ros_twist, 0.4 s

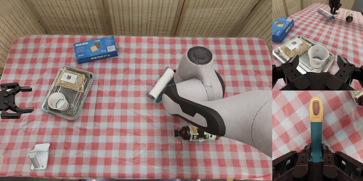R 552 -185 74, 1 -2 -100, -86 51 -2, 22. L 449 410 150, 29 -82 -49, -91 -40 11, 85. Camera 253 -19 860, 35 2 -94, 8 -100 1

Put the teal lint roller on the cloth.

right_twist: {linear: {x: 0.053, y: -0.087, z: -0.031}, angular: {x: -0.01, y: -0.02, z: 0.07}}
right_gripper: {position: 0.000}
left_twist: {linear: {x: -0.002, y: -0.001, z: 0.002}, angular: {x: -0.01, y: 0.01, z: 0.00}}
left_gripper: {position: 0.085}
